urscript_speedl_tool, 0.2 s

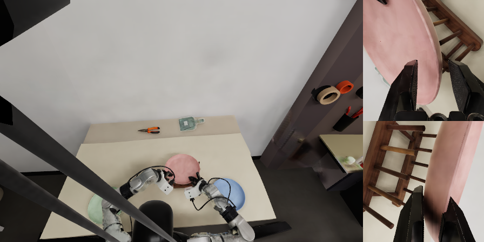R 68 871 436, -48 55 68, -31 -83 45, 10. L -44 857 433, 49 77 40, -63 63 -45, 27. Camera 1020, 2 71 70, 100 -2 0

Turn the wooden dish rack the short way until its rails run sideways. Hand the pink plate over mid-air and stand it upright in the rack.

speedl(in_tool([0.001, 0.001, 0.001, 0.01, 0.00, -0.01]), a=5) # right
rq_move(255) # right
speedl(in_tool([-0.005, -0.002, 0.002, -0.01, 0.00, 0.00]), a=5) # left
rq_move(171) # left
